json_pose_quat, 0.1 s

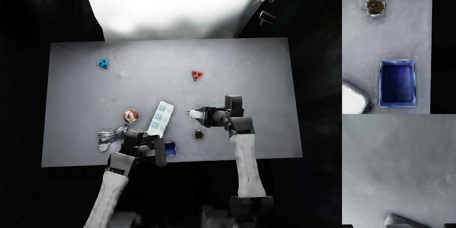R 562 -116 81, 28 45 -85, -96 11 -25, 25. L 403 73 81, 7 -57 -82, -99 -12 0, 73. Camera 437 -7 910, 15 0 -99, -1 -100 0
{"right": {"position": [0.562, -0.116, 0.081], "rotation": [0.265, -0.663, 0.697, 0.070], "gripper": 0.025}, "left": {"position": [0.403, 0.073, 0.081], "rotation": [0.200, 0.714, -0.632, 0.224], "gripper": 0.073}}

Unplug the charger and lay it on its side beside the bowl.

{"right": {"position": [0.564, -0.130, 0.067], "rotation": [0.232, -0.606, 0.755, 0.093], "gripper": 0.000}, "left": {"gripper": 0.074}}
